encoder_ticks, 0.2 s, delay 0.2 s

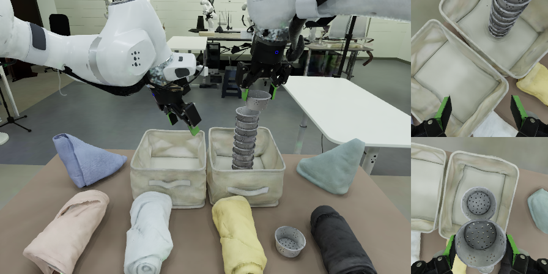R joints 8 3 17 -93 -4 109 13, 581 -151 322, 25 6 -97, 25 -97 0, 74. L joints -23 -2 -9 -114 -8 136 17, 537 48 241, 29 -30 -91, -71 -71 0, 86. Camera -103 -22 562, 88 2 -48, 3 -100 2
2142,2081,2241,987,2001,3290,2201,74,1785,2030,1948,746,1962,3594,2243,86

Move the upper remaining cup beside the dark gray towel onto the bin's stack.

2146,2115,2242,1034,1989,3276,2206,34,1785,2030,1948,746,1962,3594,2243,87
